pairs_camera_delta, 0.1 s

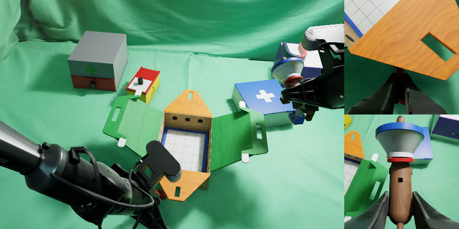R 251 -26 563, -13 18 97, 98 -10 15, 30. L -42 173 608, 26 31 91, 64 65 -41, 10. Camera 575, 4 -72 -69

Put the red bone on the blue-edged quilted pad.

R: position x=+0 y=+0 z=+0 rotation rx=+0.0 ry=+0.1 rz=+0.1 grip=-30 | L: position x=-27 y=-21 z=-38 rotation rx=+0.1 ry=-0.3 rz=-0.2 grip=-10
